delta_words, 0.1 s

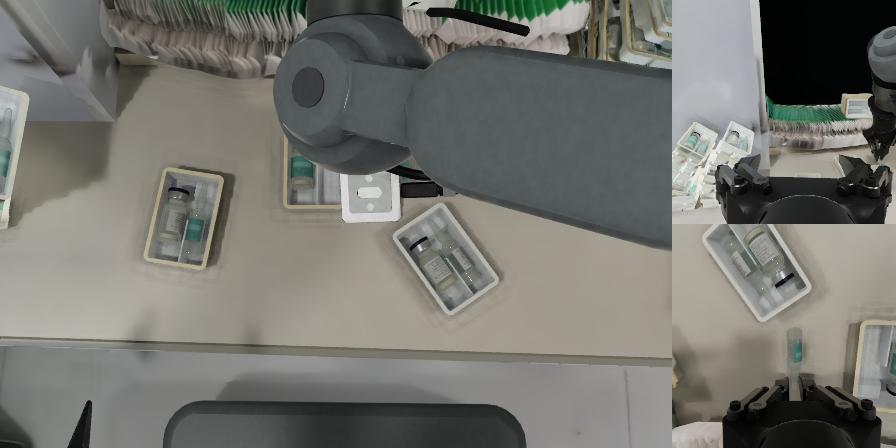R 64 699 258, 20 94 26, -98 21 1, 14. L -210 492 3, 17 30 94, 98 0 -17, 89. Camera 714, -1 97 23, 100 1 0

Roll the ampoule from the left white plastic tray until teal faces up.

R right 0 close 1
